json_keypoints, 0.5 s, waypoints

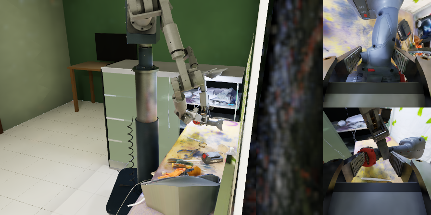R 340 -53 156, 42 78 -46, 87 -49 -5, 56. L 391 -9 110, 8 -55 -83, -36 -79 49, 63. Base. Camera 202 -1498 757, -7 94 -34, 100 7 0
{"right": {"points": [290.3, -146.5, 211.1, 307.6, -34.0, 157.5, 373.4, -71.2, 153.9]}, "left": {"points": [381.3, 57.1, 209.0, 376.1, -42.1, 130.0, 405.8, 23.2, 89.1]}, "base": [0.0, 0.0, 0.000]}

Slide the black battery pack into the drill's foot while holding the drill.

{"right": {"points": [273.2, -262.1, 149.1, 346.8, -178.7, 89.6, 382.2, -247.6, 87.4]}, "left": {"points": [381.3, 57.2, 208.9, 383.4, -26.0, 119.9, 398.5, 7.2, 99.2]}}
